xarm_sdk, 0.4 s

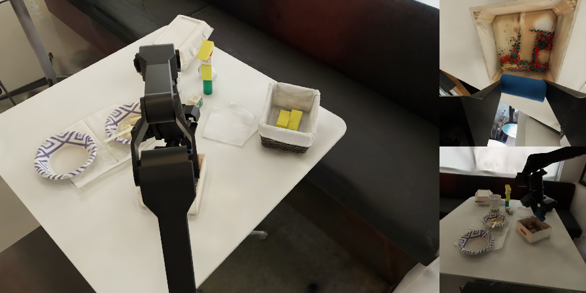R 354 -94 108, -23 -8 -97, 84 -51 -16, 51. Camera -118 -2 737, 59 -22 -77, -34 -94 0
arm.set_servo_cartesian([354.4, -93.7, 107.5, -170.6, 10.9, 60.4])
arm.set_gripper_position(508)

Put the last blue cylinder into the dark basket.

arm.set_servo_cartesian([363.6, -166.8, 129.1, -180.3, 1.6, 32.3])
arm.set_gripper_position(104)
